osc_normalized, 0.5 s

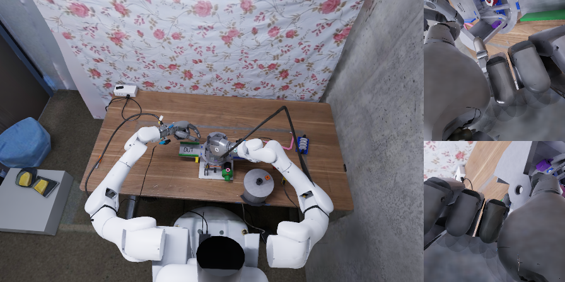R 539 1 182, 83 1 -56, -1 -100 -3, 37, tips -60 -141 229, -59 -190 232, -21 -142 134, -1 -145 130, 17 -145 120. L 548 101 202, -42 -73 -55, 87 -14 -47, 23, tips -75 150 215, -75 183 215, -35 150 115, -15 151 116, 7 157 113. Camera -93 26 1264, 51 0 -86, 5 -100 2

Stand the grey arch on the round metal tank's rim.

[0.033, 0.002, -0.001, 0.000, 0.000, 0.000, 1.00, 0.000, 0.000, 0.000, 0.000, 0.000, 0.000, 0.000, 0.000, 0.000, 0.000, 0.000, 0.000, 0.000, 0.000, 0.000, 0.000, 0.000, 0.000, 0.000, 0.000, 0.000, 0.47, 0.000, 0.000, 0.000, 0.000, 0.000, 0.000, 0.000, 0.000, 0.000, 0.000, 0.000, 0.000, 0.000, 0.000, 0.000]
